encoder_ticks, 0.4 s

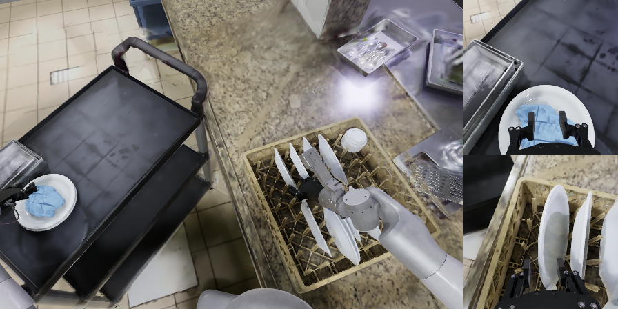R joints 85 53 -84 -110 96 49 -14, 489 -63 201, 48 48 -73, 74 -67 4, 36. L joints 17 62 -60 -64 -6 45 -65, 309 769 188, 72 15 -67, 21 -98 0, 34. Camera 92 61 1041, 48 10 -87, 21 -98 0
3020,2654,1089,800,3145,2604,1889,36,2246,2753,1364,1324,1977,2560,1311,34

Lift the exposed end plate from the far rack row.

3009,2634,1080,820,3130,2593,1895,35,2246,2753,1364,1324,1977,2560,1311,34
